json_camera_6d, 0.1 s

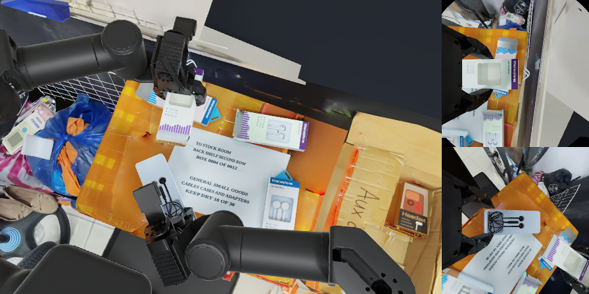R -117 173 899, -13 -7 99, 92 -39 10, 72. L -100 -126 964, 0 22 98, 98 18 -4, 80. Camera 1001, 0 -21 -98
{"right": {"position": [-0.117, 0.173, 0.899], "rotation": [-0.378, -0.919, -0.113, 0.916, -0.389, 0.098], "gripper": 0.072}, "left": {"position": [-0.100, -0.126, 0.964], "rotation": [0.183, -0.960, 0.213, 0.983, 0.179, -0.040], "gripper": 0.080}}

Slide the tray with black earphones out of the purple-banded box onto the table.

{"right": {"position": [-0.105, 0.172, 0.898], "rotation": [-0.561, -0.816, -0.139, 0.807, -0.576, 0.127], "gripper": 0.057}, "left": {"position": [-0.098, -0.110, 0.954], "rotation": [0.399, -0.895, 0.199, 0.917, 0.389, -0.086], "gripper": 0.066}}
